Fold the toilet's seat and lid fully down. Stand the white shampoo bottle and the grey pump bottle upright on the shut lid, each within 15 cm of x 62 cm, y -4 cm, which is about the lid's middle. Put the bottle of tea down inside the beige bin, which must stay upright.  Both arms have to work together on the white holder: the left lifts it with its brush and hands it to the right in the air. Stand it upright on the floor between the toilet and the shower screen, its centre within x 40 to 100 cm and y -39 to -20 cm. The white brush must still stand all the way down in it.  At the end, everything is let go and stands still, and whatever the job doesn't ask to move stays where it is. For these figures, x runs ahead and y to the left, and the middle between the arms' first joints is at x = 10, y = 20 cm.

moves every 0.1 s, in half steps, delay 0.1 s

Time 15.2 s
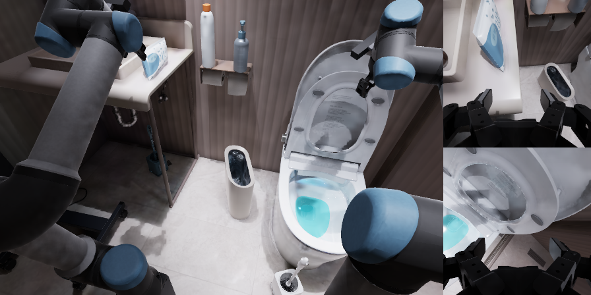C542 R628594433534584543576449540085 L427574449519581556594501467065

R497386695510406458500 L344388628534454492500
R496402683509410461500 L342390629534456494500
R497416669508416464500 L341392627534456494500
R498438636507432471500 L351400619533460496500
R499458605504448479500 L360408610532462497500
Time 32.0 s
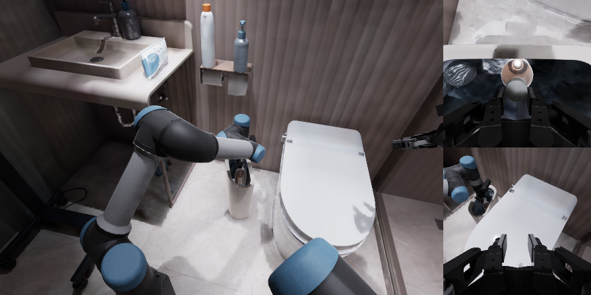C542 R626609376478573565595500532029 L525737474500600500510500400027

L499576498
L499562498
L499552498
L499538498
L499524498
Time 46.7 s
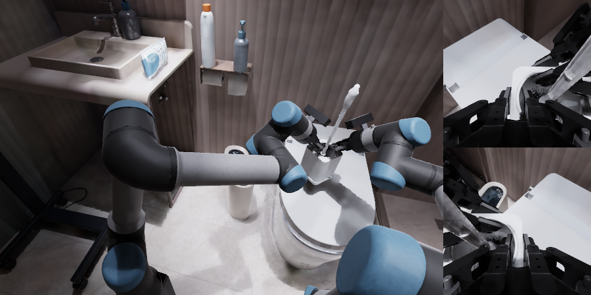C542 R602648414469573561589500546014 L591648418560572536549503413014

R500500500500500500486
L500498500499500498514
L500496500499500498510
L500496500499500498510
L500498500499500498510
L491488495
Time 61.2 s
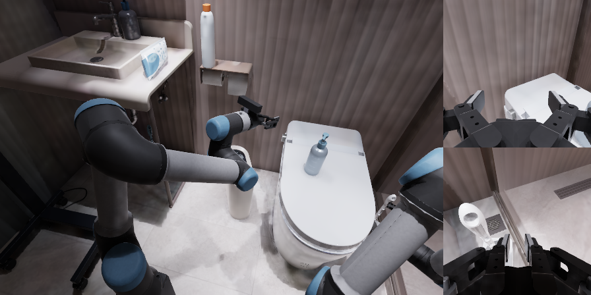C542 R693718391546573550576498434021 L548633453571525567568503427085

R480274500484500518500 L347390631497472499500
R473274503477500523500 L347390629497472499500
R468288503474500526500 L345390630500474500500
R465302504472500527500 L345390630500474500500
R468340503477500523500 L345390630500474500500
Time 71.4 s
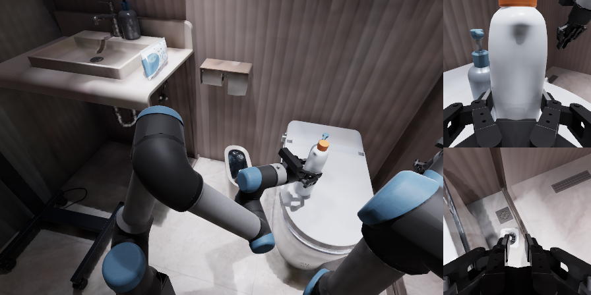C542 R687667392531588536576500435021 L586660400588525541541505409058

L500496496499502498527
L500492496499502498527
L500492496501500497527
L501492497501500497522
L499492498501500497508
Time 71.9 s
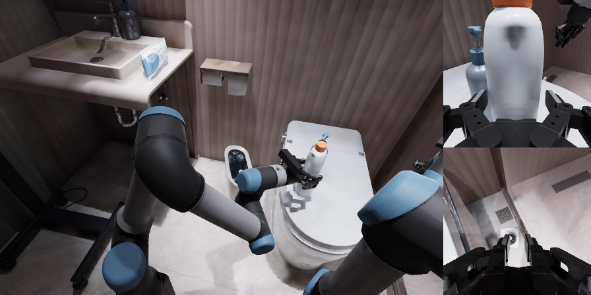C542 R687667392531588536576500435021 L586661399588525540540505409081

L499494498
hold
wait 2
L489494494
L478490490
L451480478
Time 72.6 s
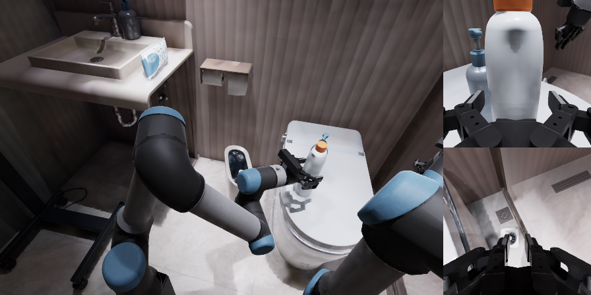C542 R687667392531588536576500435021 L586661399588524540540505409085

L425468467
L403452457
L389436450
L386418449
L387406451
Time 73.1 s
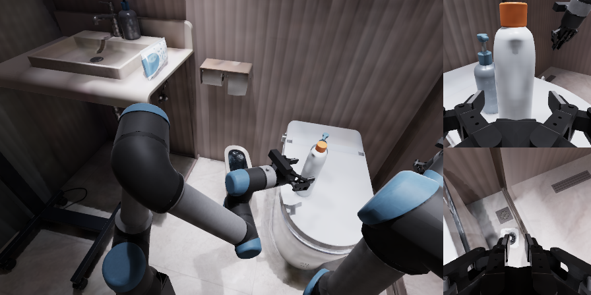C542 R687667392531588536576500435021 L575656393588524540540505409085

L406414460
L424426470
L450448480
L468468487
L482480495
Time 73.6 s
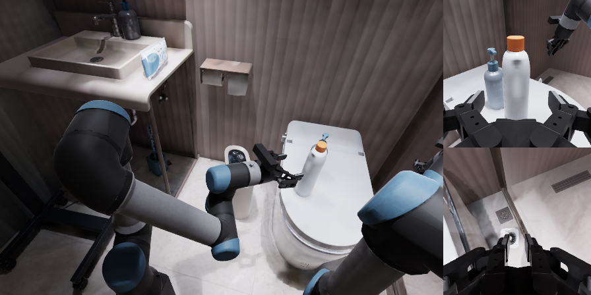C542 R687667392531588536576500435021 L562644388588524540540505409085

L490490498
L495494498
L497496499
L497496499
hold
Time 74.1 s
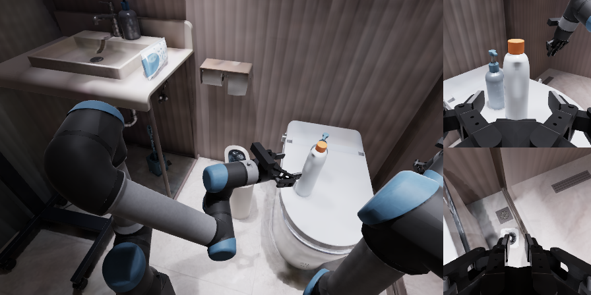C542 R687667392531588536576500435021 L561643387588524540540505409085

hold
hold
hold
hold
hold
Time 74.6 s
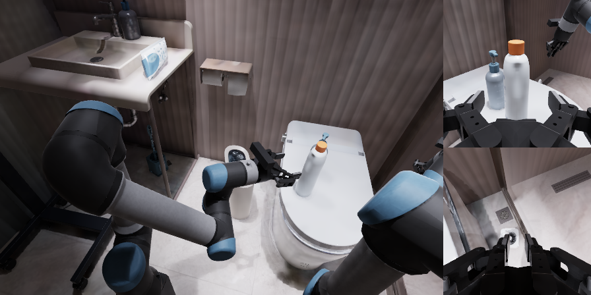C542 R687667392531588536576500435021 L560643387588524540540505409085

hold
hold
hold
hold
hold
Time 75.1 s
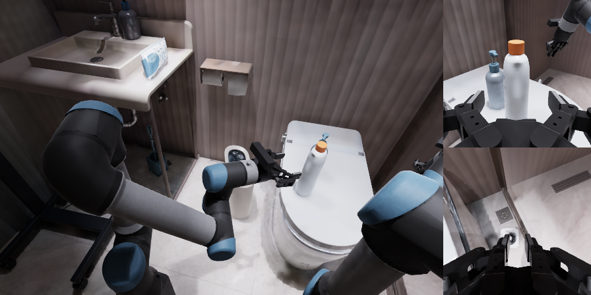C542 R687667392531588536576500435021 L560643387588524540540505409085

hold
hold
hold
hold
hold
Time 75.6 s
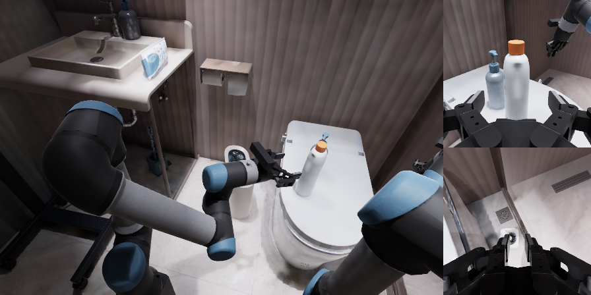C542 R687667392531588536576500435021 L560642387588524540540505409085

done
